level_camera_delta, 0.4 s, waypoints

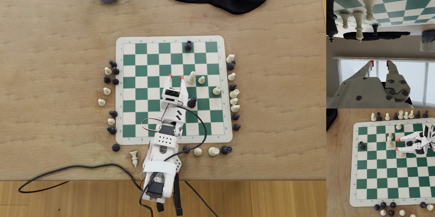R 37 605 208, 19 29 94, -98 -2 21, 24. Camera 715, 1 98 21, 100 -1 0

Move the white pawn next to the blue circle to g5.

R504514495491502502499
